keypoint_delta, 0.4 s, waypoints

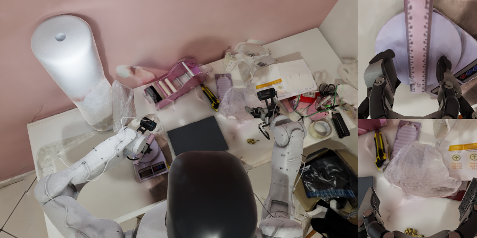R 368 1121 517, -26 57 78, 95 2 30, 120. L -153 1241 344, 8 98 16, 88 0 -48, 56. Camera 1295, 1 93 37, 100 -1 0

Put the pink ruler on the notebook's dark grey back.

L502510499496500500504500497
